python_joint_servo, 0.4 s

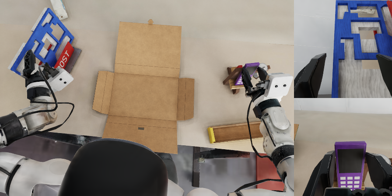R joints -71 -88 109 7 106 -37 12, 385 -269 137, 93 29 -25, 30 -96 -1, 40. L joints -45 98 -73 -33 -46 39 60, 302 344 134, 89 43 -14, -5 -21 -98, 65. Camera 83 -21 684, 29 6 -96, 19 -98 0
right.servo_j([-1.242, -1.530, 1.894, 0.129, 1.845, -0.641, 0.202])
right.gripper.move(0.040)
left.servo_j([-0.784, 1.711, -1.282, -0.568, -0.811, 0.688, 1.053])
left.gripper.move(0.065)

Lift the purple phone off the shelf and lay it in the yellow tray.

right.servo_j([-1.490, -1.656, 1.823, 0.070, 1.836, -0.321, 0.199])
right.gripper.move(0.032)
